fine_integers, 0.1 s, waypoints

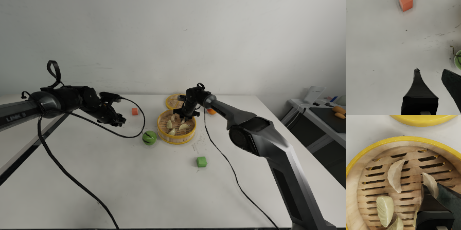R 502 -42 52, 25 13 -96, 0 -99 -14, 17. L 385 280 145, 41 -2 -91, -24 -97 -8, 38. Camera 19 32 529, 74 -2 -68, -1 -100 2
50215,-4233,5195,-29791,253,-3813,1651,38478,27964,14486,-30163,3882,-6457,3850

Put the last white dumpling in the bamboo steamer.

50210,-4236,5278,-29790,191,-3871,4022,38485,27933,14505,-30215,3933,-6466,4008
